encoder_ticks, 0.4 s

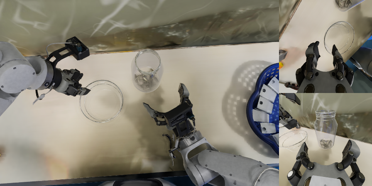R joints -41 -38 -5 -113 -28 39 -31, 421 -61 96, 87 50 1, 50 -87 0, 120. L joints 27 -38 -32 -96 5 -8 -73, 437 182 93, 9 -42 -90, -68 -69 25, 40. Camera 233 3 797, 25 0 -97, 1 -100 0
1583,1614,1996,760,1726,2496,1695,120,2359,1617,1680,953,2104,1961,1216,40

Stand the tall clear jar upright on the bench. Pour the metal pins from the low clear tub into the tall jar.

1583,1614,1996,760,1726,2496,1695,121,2290,1649,1708,931,2051,1974,1199,40
